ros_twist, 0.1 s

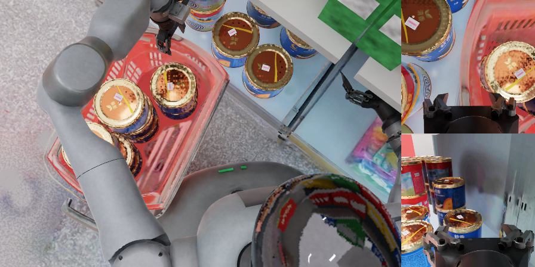R 415 -340 202, 92 25 -29, 26 -96 -1, 97. L 573 133 92, -9 -13 -99, -83 56 0, 76. Camera 101 113 1327, 16 -2 -99, -11 -99 0

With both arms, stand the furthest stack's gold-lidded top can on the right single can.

right_twist: {linear: {x: -0.018, y: 0.058, z: -0.024}, angular: {x: -0.01, y: 0.03, z: 0.04}}
right_gripper: {position: 0.097}
left_twist: {linear: {x: -0.039, y: 0.047, z: 0.138}, angular: {x: -0.12, y: 0.01, z: 0.15}}
left_gripper: {position: 0.085}
